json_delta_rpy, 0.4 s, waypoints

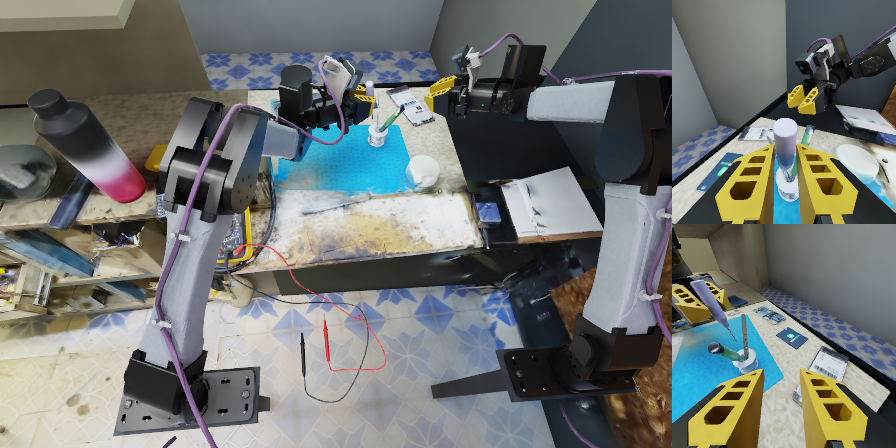R 588 -183 120, 52 81 -29, 84 -54 0, 31. L 553 -27 139, 40 -92 -2, -92 -40 -2, 17. Camera -28 101 584, 51 -6 -86, -7 -100 3

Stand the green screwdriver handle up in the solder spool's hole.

{"right": {"position": {"x": -3.6, "y": 1.4, "z": -3.5}, "rotation": {"roll": 0.2, "pitch": 1.1, "yaw": 0.6}}, "left": {"rotation": {"roll": 0.0, "pitch": 0.1, "yaw": 0.0}, "grip": 0.12}}
